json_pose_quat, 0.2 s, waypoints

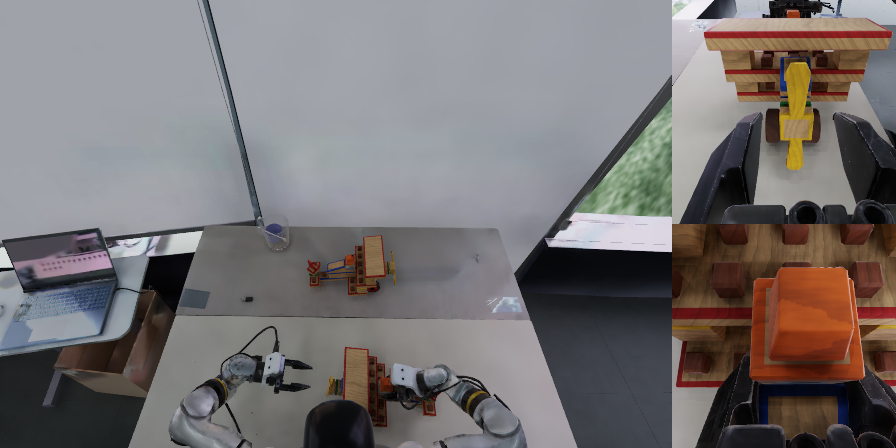R 204 -125 96, 6 76 -65, 100 -8 0, 31. L 222 77 161, -8 -97 -22, -100 8 1, 39. Camera -67 -1 1086, 65 -1 -76, -3 -100 -2
{"right": {"position": [0.204, -0.125, 0.096], "rotation": [0.283, -0.669, -0.615, -0.307], "gripper": 0.031}, "left": {"position": [0.222, 0.077, 0.161], "rotation": [0.461, 0.531, -0.571, 0.424], "gripper": 0.039}}

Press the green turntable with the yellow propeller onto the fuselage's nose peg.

{"right": {"gripper": 0.000}, "left": {"rotation": [0.460, 0.532, -0.570, 0.424]}}
